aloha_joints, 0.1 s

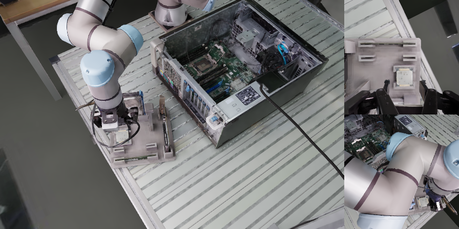R joints 29 -63 90 -117 -90 146, 434 -492 94, 0 0 -100, -44 -90 0, 58. Camera 880 -586 889, -42 28 -86, 56 83 0
[0.515, -1.095, 1.564, -2.048, -1.569, 2.549, 0.64]

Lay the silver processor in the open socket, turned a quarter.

[0.510, -1.064, 1.604, -2.118, -1.568, 2.548, 0.65]
